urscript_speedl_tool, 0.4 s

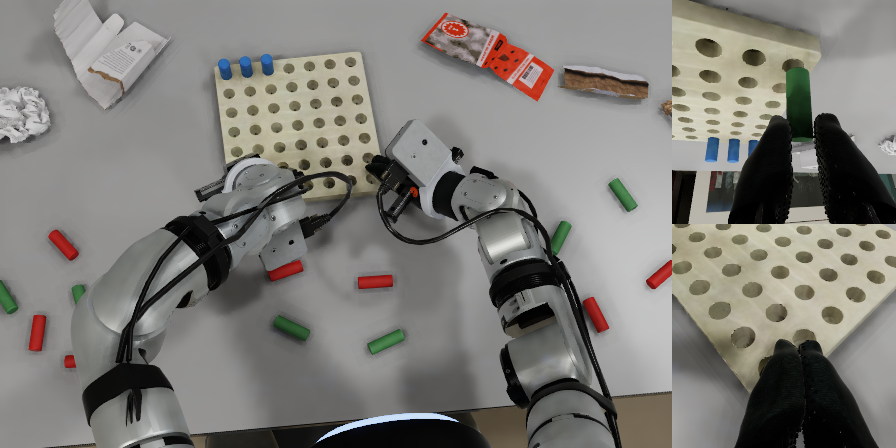R 48 940 408, -70 49 52, 58 -2 81, 0. L -107 902 375, -27 85 45, -88 -4 -46, 12. Camera 963, 0 94 34, 100 0 0

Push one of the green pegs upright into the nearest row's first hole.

speedl(in_tool([0.001, 0.000, 0.000, 0.01, -0.01, 0.00]), a=5) # right
rq_move(255) # right
speedl(in_tool([0.010, -0.001, 0.017, 0.00, 0.00, 0.00]), a=5) # left
rq_move(255) # left
